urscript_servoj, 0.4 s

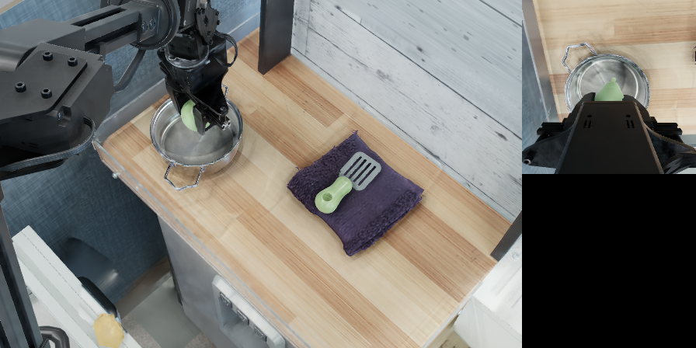R joints 31 14 21 0 53 33, 272 164 59, 1 1 -100, -4 -100 -1, 28. Camera 42 -176 614, 35 37 -86, 73 -69 0
servoj([0.5386, 0.2388, 0.3713, -0.0085, 0.9225, 0.5742])
rq_move(127)

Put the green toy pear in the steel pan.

servoj([0.5438, 0.2824, 0.3934, -0.0155, 0.8613, 0.5796])
rq_move(255)
